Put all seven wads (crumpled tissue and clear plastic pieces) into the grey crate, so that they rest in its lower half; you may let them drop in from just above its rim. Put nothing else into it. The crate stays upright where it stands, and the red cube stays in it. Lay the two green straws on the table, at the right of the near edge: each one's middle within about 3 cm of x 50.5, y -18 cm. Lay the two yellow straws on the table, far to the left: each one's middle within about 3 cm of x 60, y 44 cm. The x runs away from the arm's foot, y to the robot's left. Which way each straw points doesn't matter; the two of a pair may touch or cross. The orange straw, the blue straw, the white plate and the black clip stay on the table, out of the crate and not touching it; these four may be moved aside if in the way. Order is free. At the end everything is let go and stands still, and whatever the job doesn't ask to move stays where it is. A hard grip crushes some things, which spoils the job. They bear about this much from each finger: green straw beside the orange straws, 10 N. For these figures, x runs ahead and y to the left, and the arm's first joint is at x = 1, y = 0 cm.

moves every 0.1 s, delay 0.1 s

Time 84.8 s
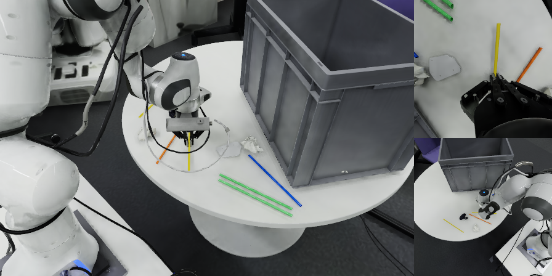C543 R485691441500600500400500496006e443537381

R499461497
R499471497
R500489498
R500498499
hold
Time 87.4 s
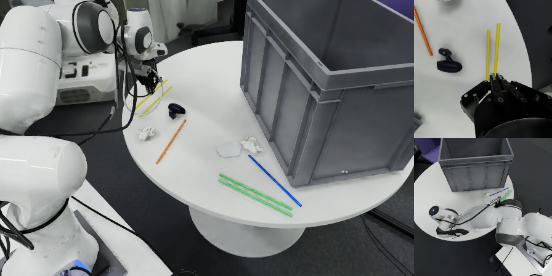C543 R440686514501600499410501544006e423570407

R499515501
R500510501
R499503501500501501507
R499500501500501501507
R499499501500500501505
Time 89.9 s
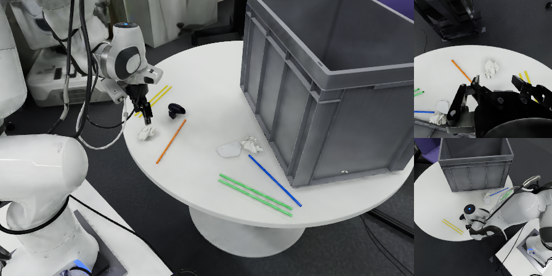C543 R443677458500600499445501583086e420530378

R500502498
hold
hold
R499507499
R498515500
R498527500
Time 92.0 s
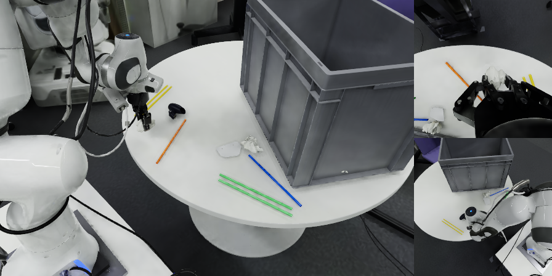C543 R442682458499600500444500583044e421533382

R501489498
R500498498
hold
hold
hold
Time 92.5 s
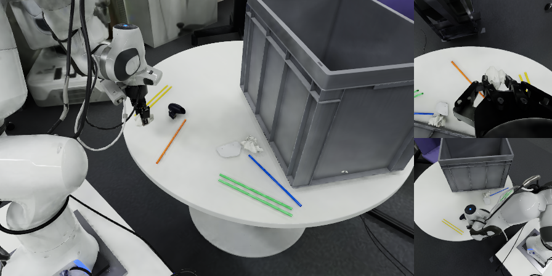C543 R442677457499600499444500583044e421529377

R503490500
R506479500
R515461500500500499490
R524451500501499499490
R534446500502497497490
R537446500502495497490
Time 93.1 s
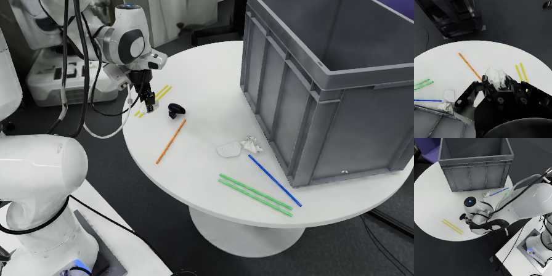C543 R450660458502600502443499582044e423524367

R540447501502494496490
R541447502503493495490
R544449502503492494490
R544451501503492494490
R546452502503492494490
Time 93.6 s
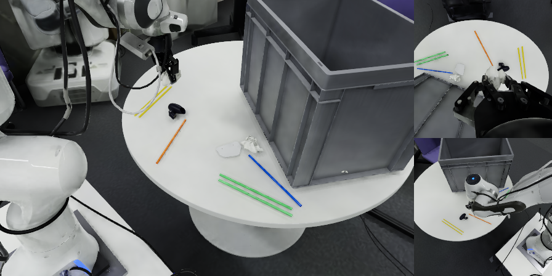C543 R473632460510599509433500574044e427519353

R546452503504491493490
R547453503503491493490
R548454502503491492490
R550456503503491492490
R550457503503492492490
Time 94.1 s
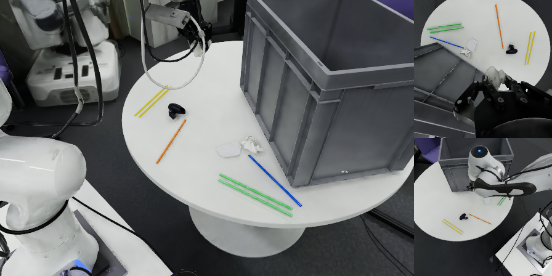C543 R499607461522596518422506563044e429518348

R552458504503492492490
R553460505502492492490
R554464506502492493490
R556465507502492493490
R558468507502493493490
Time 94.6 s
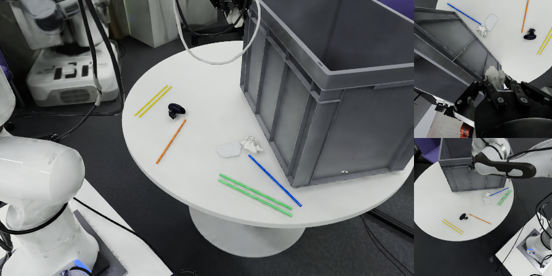C543 R524587463532591527416515552044e432519350

R560470507502493493490
R562478508501494494490
R565482509501495495490
R563496509500496496490
R560504510501496497490
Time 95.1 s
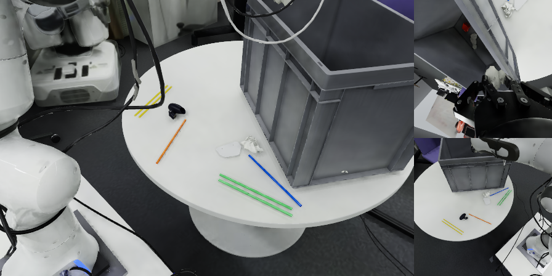C543 R557573465541585533413525543044e442526365

R547514508
R536518507
R519515505500500501522
R512511504500500501522
R504504501500499501522
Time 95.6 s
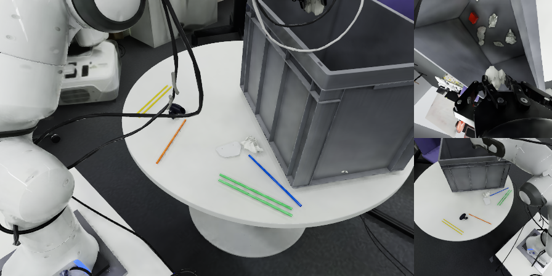C543 R581581469542584534413527540047e458542376

R501500500500499500515
R500498500501500500506
hold
hold
R490499495500500500521
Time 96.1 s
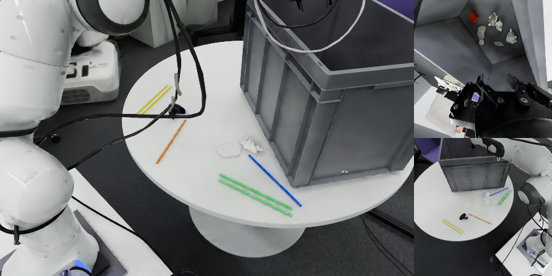C543 R581581469542584535413527540065e458542376

R481497491500500500521
R464496483499499500518
R455497477498499500509
R446505471496497500500
R443511469494495500500
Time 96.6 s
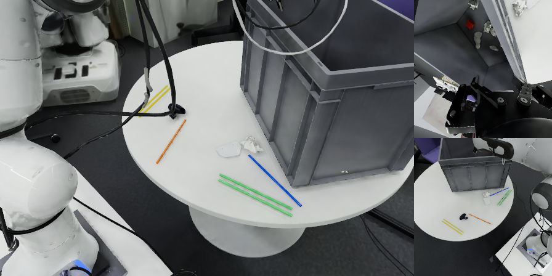C543 R566580462541585534411527537086e447530366

R446523469492494500500
R450530470492493500500
R460542473491492501500
R467549476491491501500
R478556481491491501500
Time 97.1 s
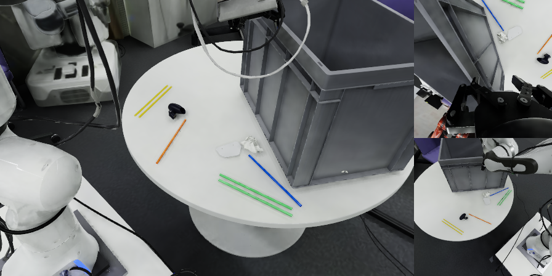C543 R539596447534590525407530519086e435519349

R483559485491490501500
R492562487490490501500
R498563490491490502500
R502564494492490502500
R505563496492490503500
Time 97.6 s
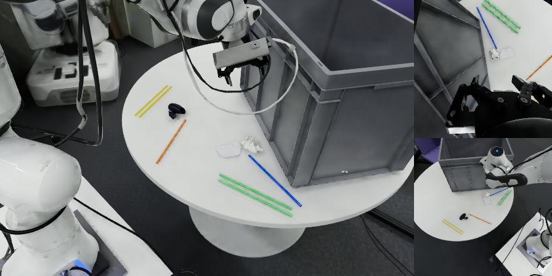C543 R532625439528595515404529498086e436520353

R508563498493492502500
R511563500494492503500
R513560501495493502500
R514555502496495502500
R512544504498497501500
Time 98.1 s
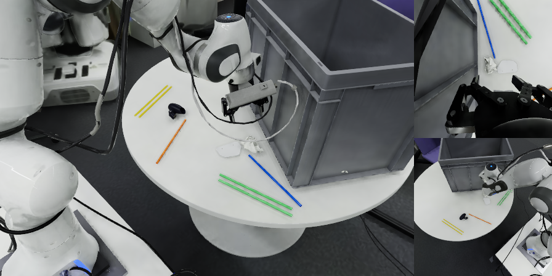C543 R536663437521598505405522477086e447533373

R510537504
R508523503
R506516503
R503506502
R502502501
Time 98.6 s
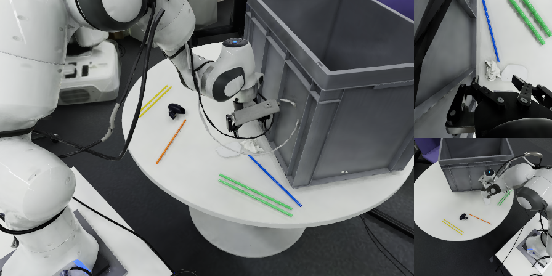C543 R539678438520598504405521475086e454543380

hold
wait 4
R499510503
R498521504
R499530504
R500531503
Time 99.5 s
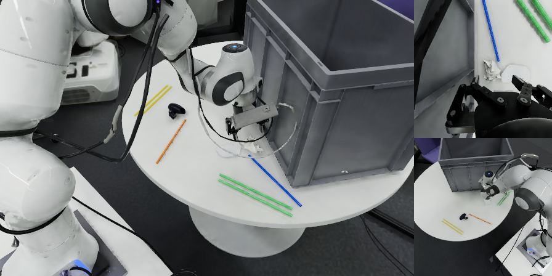C543 R539683439520598504405521475086e455546382

R501521502500500500460
R501513501500500500460
R501504501500500500460
R500501500500500500460
R500500500500500500460
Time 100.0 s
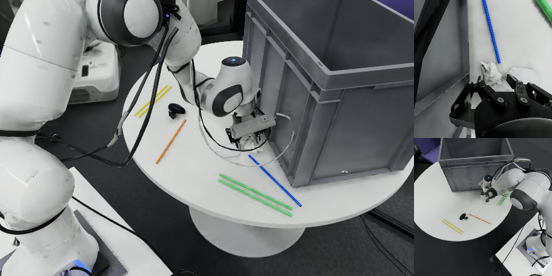C543 R539692439520598504405521475059e458551385

R500501500500500500460
R500495500500500500460
R500489500500500500460
R500476499499500500460
R499467498499500500460
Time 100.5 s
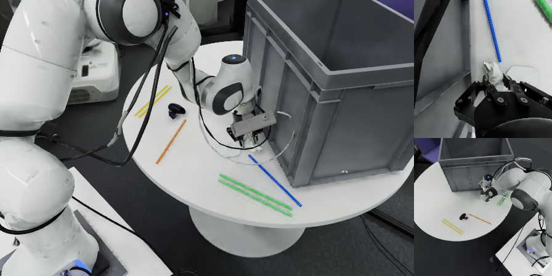C543 R539689440520598505405521475041e458550384

R498468498
R498476497
R499491497
R499498499
hold
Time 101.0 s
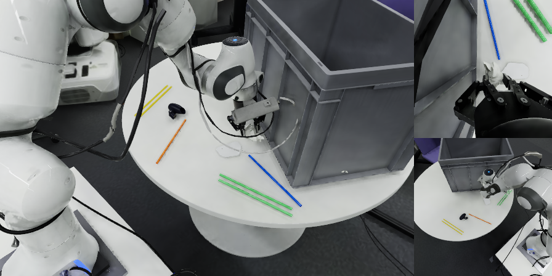C543 R539677439520598505405521475041e454543380

hold
R499490498
R497480499
R493461498501501500490
R491449497501503499490
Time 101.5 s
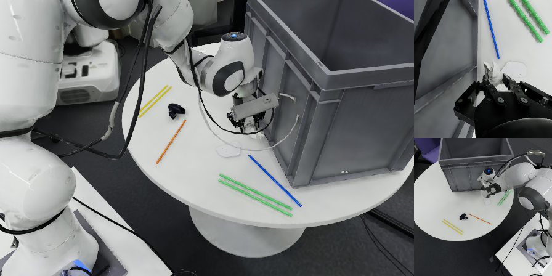C543 R538672440521598505405521476041e452539377

R491440495503505498490
R491437496504507498490
R494436496506508497490
R496436496506509497490
R498437497507510497490
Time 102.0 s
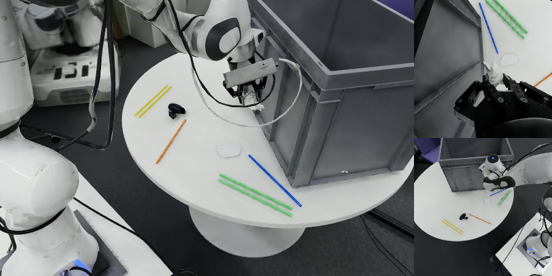C543 R536639439526596511404527489041e441525362

R501437497508511497490
R506436498508510497490
R508437498508510497490
R515439500508511497490
R519441500509510497490
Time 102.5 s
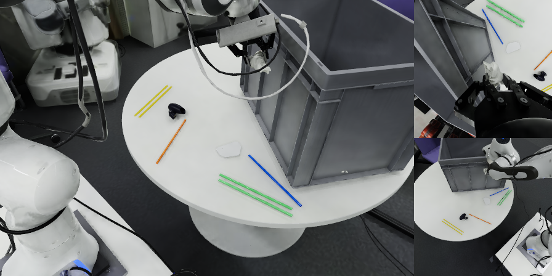C543 R539604439535591520407533513040e435518346

R530446502509509498490
R537449503508509499490
R549463507507508499490
R557474511507507499490
R560493510506506499490
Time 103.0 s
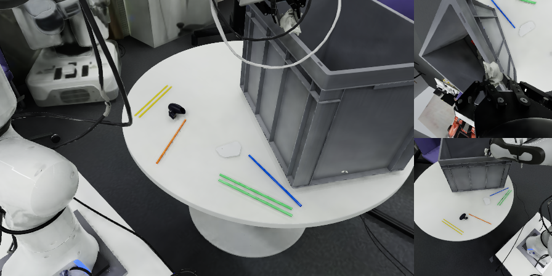C543 R559578440543586528412533535040e438520348

R558501510505504499490
R546507510503502500490
R538508508
R522506506500499501540
R515503504500499501540
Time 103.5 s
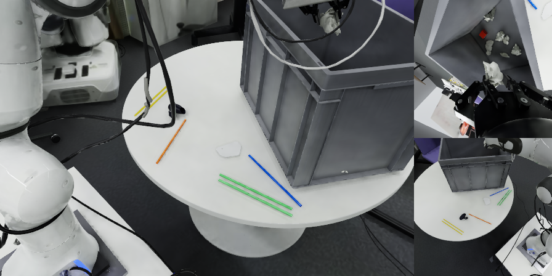C543 R584581444546584530415532541040e451530364

R506501502500499501540
R502500501500500500540
R499499501501500500536
R499499500501500500527
R499500499500500500518
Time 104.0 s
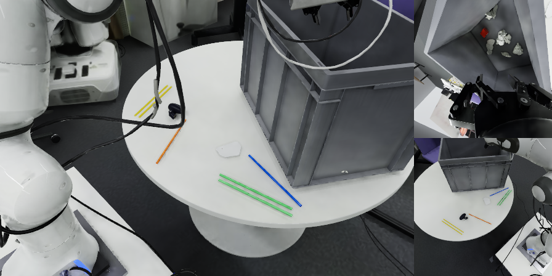C543 R587581444545584530414532541073e454533366

R499500500500500500508
hold
hold
R498491499
R496481499
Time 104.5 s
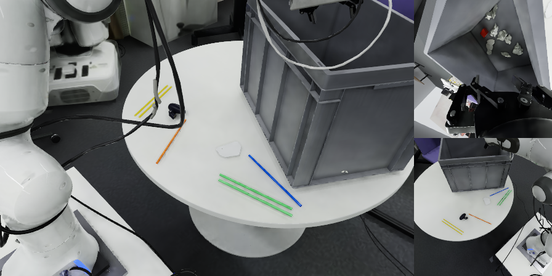C543 R587581444546584530415532541086e454532365

R493472498
R492470498
R495478499
R497486499
R500496500
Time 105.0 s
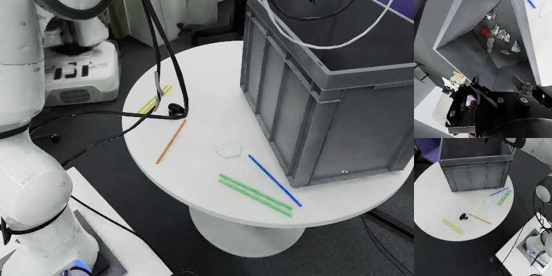C543 R584568444545584531414531541086e453530363

hold
hold
hold
hold
hold
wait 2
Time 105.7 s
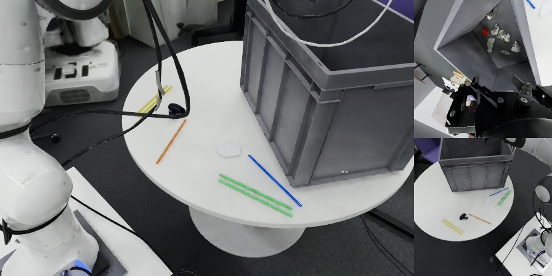C543 R584567444545584530414531541086e453530363

hold
hold
hold
hold
hold
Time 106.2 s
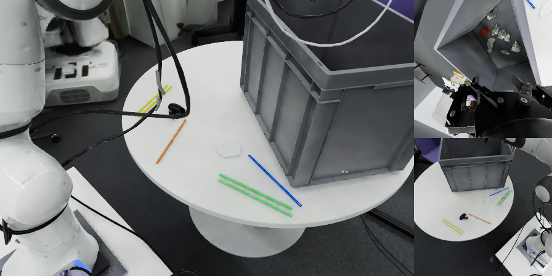C543 R584567444545584530415532541086e453531363

hold
hold
hold
hold
hold
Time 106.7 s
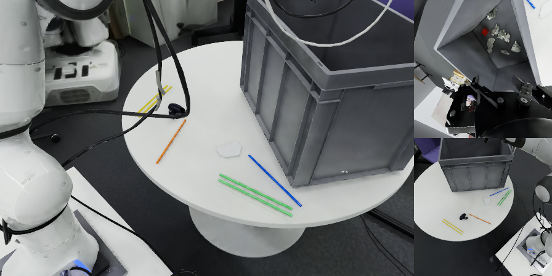C543 R584567444545584530414532541086e453531363

done
